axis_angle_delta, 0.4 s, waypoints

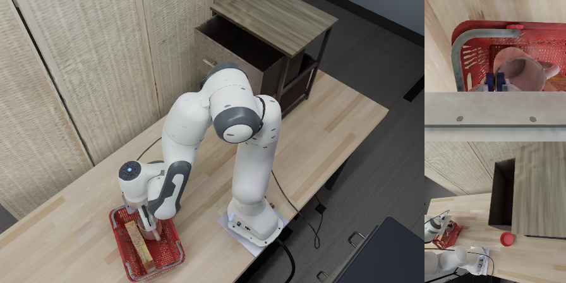R 232 301 118, 0 -1 -100, -94 33 -1, 5. Camera -330 514 1315, 42 -41 -81, -70 -71 0

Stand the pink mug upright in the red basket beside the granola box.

position: 0.2 0.2 -1.8; rotation: 0.92 -0.03 -0.40 0.4; gripper: 0.0
